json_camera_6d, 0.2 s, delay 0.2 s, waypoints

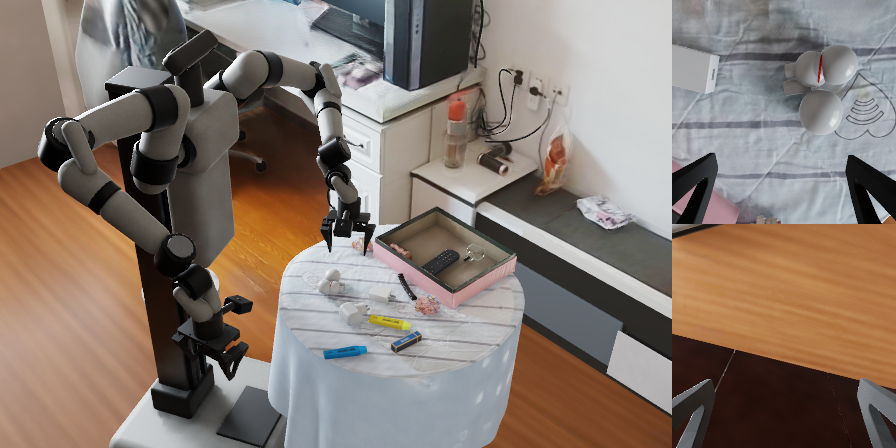R -238 271 1499, -1 82 57, 84 32 -44, 89. L 29 64 1946, -3 93 36, -99 -9 15, 83. Camera 1249, 0 -83 -56
{"right": {"position": [-0.238, 0.271, 1.499], "rotation": [0.544, -0.471, 0.695, 0.839, 0.317, -0.442], "gripper": 0.089}, "left": {"position": [0.029, 0.064, 1.946], "rotation": [-0.168, 0.347, -0.923, -0.985, -0.086, 0.147], "gripper": 0.083}}

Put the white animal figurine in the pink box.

{"right": {"position": [-0.238, 0.271, 1.497], "rotation": [0.535, -0.467, 0.704, 0.844, 0.315, -0.433], "gripper": 0.089}, "left": {"position": [-0.005, 0.110, 1.939], "rotation": [-0.242, 0.337, -0.910, -0.969, -0.136, 0.208], "gripper": 0.083}}
